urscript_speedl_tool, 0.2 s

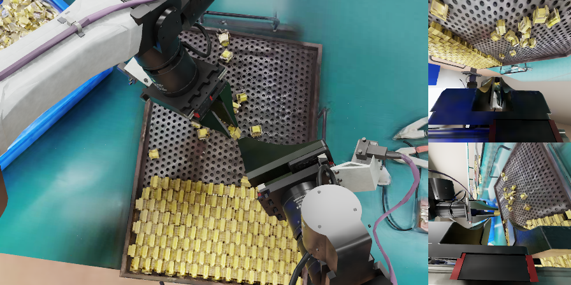R 56 635 180, -24 39 89, 37 88 -29, 41. L 16 649 223, 38 89 -25, 58 -1 82, 12. Camera 751, 0 96 29, 100 0 0

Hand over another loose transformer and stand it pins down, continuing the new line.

speedl(in_tool([-0.001, 0.000, 0.002, 0.00, 0.00, 0.00]), a=5) # right
rq_move(134) # right
speedl(in_tool([0.000, 0.000, 0.000, -0.02, 0.00, 0.01]), a=5) # left
rq_move(255) # left
